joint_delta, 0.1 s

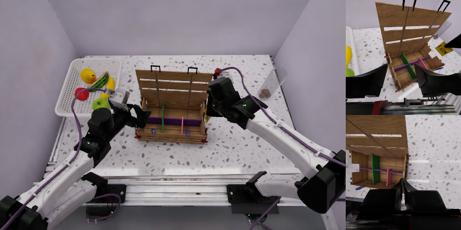R joints 36 75 64 -38 17 30, 294 -131 184, 69 12 -72, 4 -99 -14, 3. L joints -24 51 24 15 6 -11, 291 148 185, 85 -48 -20, -44 -87 20, 84. Camera -118 14 850, 50 0 -87, 0 -100 0

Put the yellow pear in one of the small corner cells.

R502487445563574526497 L558547548472486470501
